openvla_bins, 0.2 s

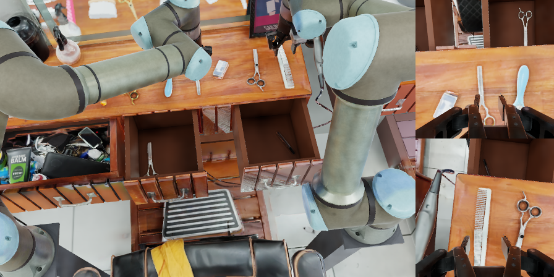R 250 -286 1317, 2 45 89, -98 19 -8, 55. L -52 -226 1292, 3 44 90, -100 6 0, 32. Camera 1334, -2 -45 -89

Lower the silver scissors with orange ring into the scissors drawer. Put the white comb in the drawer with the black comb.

131 116 135 128 131 135 161 135 117 134 127 125 120 92
